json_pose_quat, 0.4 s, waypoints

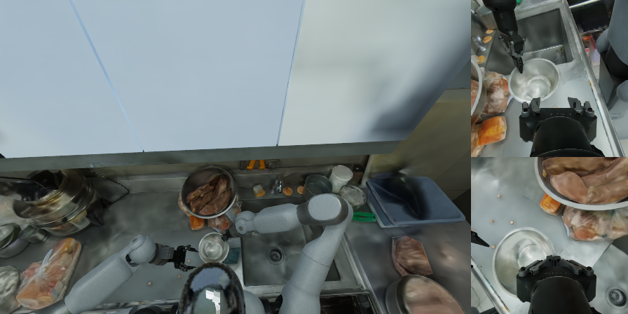R 371 9 484, 17 39 -90, 65 -73 -19, 2. L 263 134 520, 11 -58 -80, -98 9 -20, 64. Camera -65 -51 1569, 68 -3 -73, -5 -100 -1
{"right": {"position": [0.371, 0.009, 0.484], "rotation": [0.159, -0.918, -0.331, -0.150], "gripper": 0.002}, "left": {"position": [0.263, 0.134, 0.520], "rotation": [0.154, 0.618, -0.721, 0.272], "gripper": 0.064}}

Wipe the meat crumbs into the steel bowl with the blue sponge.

{"right": {"position": [0.339, -0.111, 0.492], "rotation": [0.147, -0.940, -0.265, -0.159], "gripper": 0.000}, "left": {"position": [0.268, 0.129, 0.522], "rotation": [0.163, 0.622, -0.719, 0.264], "gripper": 0.065}}
